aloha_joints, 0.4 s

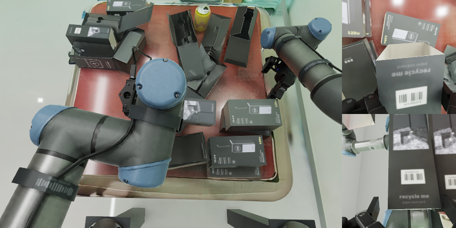R joints -85 -148 -61 -153 127 -92, 485 -263 108, -85 53 2, -2 1 -100, 87. L joints -102 -75 -114 -69 92 -98, 396 114 276, 21 -2 -98, 97 -9 21, 68. Camera 185 105 867, 32 1 -95, 1 -100 0
[-1.781, -1.308, -1.987, -1.207, 1.602, -1.705, 0.78, -1.486, -2.585, -1.056, -2.678, 2.220, -1.606, 1.00]

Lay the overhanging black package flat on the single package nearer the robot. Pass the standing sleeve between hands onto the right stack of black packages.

[-1.801, -1.308, -1.982, -1.215, 1.615, -1.767, 0.33, -1.486, -2.585, -1.056, -2.678, 2.220, -1.606, 1.00]
